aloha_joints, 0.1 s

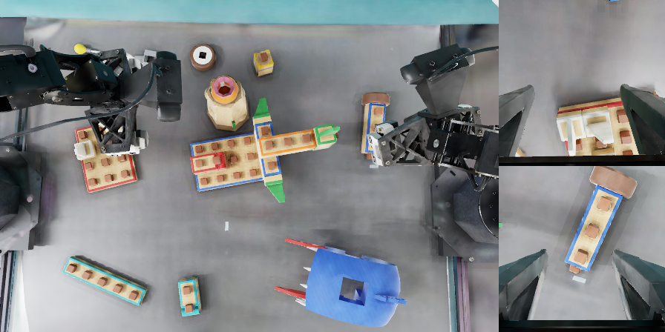R joints -17 -28 51 -21 55 64, 124 -262 137, 35 14 -93, 33 -94 -2, 47. L joints 27 -7 33 -4 41 23, 143 161 119, 2 -17 -99, -100 -10 0, 65. Camera -13 -23 721, 12 0 -99, 2 -100 0
[0.464, -0.121, 0.574, -0.061, 0.710, 0.399, 0.99, -0.294, -0.488, 0.885, -0.359, 0.957, 1.123, 0.71]

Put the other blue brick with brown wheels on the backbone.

[0.558, -0.106, 0.588, -0.087, 0.681, 0.498, 1.00, -0.277, -0.460, 0.903, -0.387, 0.953, 1.210, 0.72]
